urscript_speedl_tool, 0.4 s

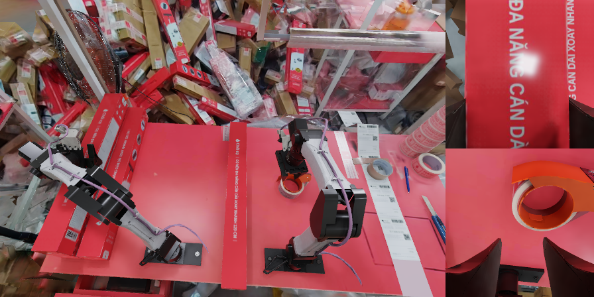R 265 791 393, -2 99 13, 99 0 16, 47. L -515 773 448, 6 65 76, 100 -4 -4, 79. Camera 913, 1 83 55, 100 -1 0

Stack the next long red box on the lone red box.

speedl(in_tool([0.000, 0.000, 0.000, 0.00, 0.00, 0.00]), a=5) # right
rq_move(119) # right
speedl(in_tool([0.088, 0.042, -0.042, 0.04, 0.05, 0.06]), a=5) # left
rq_move(63) # left
